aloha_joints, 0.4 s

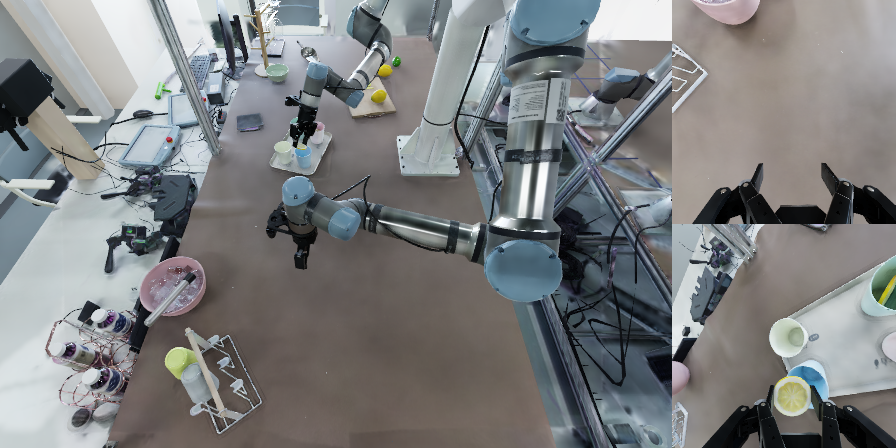R joints 33 -34 68 -60 103 113, 573 75 128, 28 32 -91, -59 -69 -42, 57. L joints -69 -91 -99 -103 -132 -19, 498 635 161, 0 0 -100, -18 -98 0, 87. Camera 400 1125 1028, 1 -58 -82, -100 -2 0
[-1.199, -1.585, -1.720, -1.791, -2.298, -0.340, 0.99, 0.580, -0.593, 1.188, -1.042, 1.798, 1.967, 0.65]

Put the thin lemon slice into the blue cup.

[-1.199, -1.585, -1.720, -1.791, -2.298, -0.340, 1.00, 0.569, -0.589, 1.137, -0.994, 1.788, 1.971, 0.19]
